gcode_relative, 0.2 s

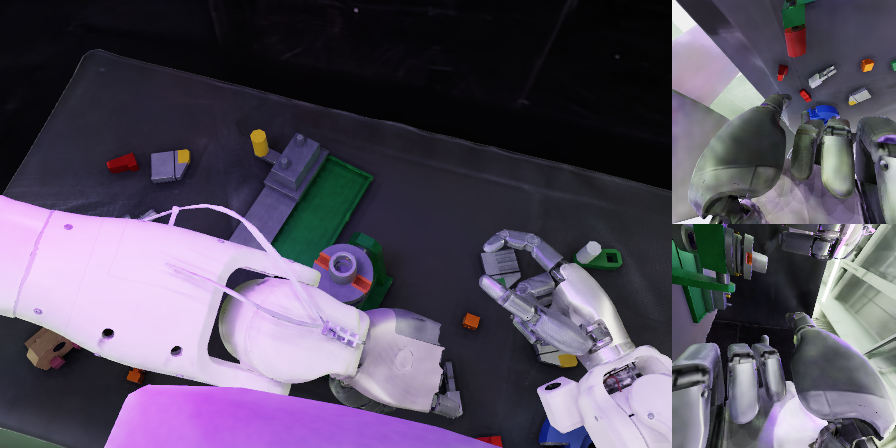R 424 -114 199, 10 99 6, -87 5 49, 46, tips -49 -66 202, -45 -120 202, -21 -75 99, -2 -79 92, 15 -87 82. L 273 -58 148, 0 -15 -99, 33 -93 14, 28, tips -46 79 197, -45 116 198, -20 75 102, 0 77 96, 19 83 84. Camera 187 3 796, 38 9 -92, 24 -97 0

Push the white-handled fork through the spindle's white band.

T1 G91 G1 X0.0 Y0.0 Z0.0 A0.0 B0.0 C0.0 S48.2
T2 G91 G1 X-1.1 Y-7.0 Z-8.9 A1.9 B-1.9 C-0.8 S27.5
